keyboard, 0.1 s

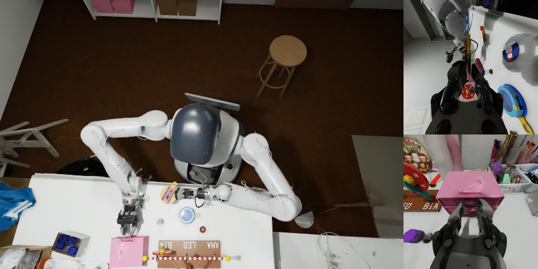R -368 1226 -114, 0 17 -99, -100 0 0, 32. L -129 1213 78, -99 13 -3, 13 99 1, 6. Camera 1340, 0 95 32, 100 0 0

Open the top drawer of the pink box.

R> x32 L> x6
